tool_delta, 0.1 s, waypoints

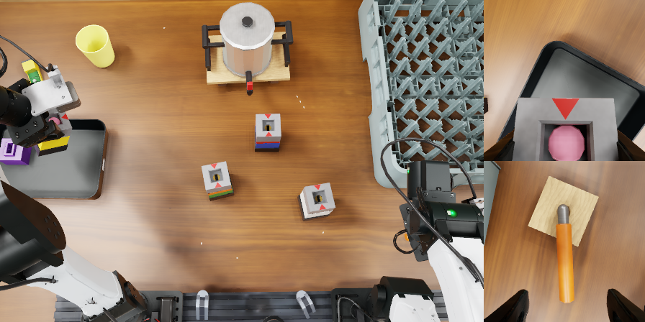R 353 796 110, 41 91 7, 20 -1 -98, 55. L -369 721 307, 19 97 17, 46 7 -88, 52. Camera 898, -1 95 30, 100 1 0

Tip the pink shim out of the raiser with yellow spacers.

R500500500500500500501 L431501511503473500490
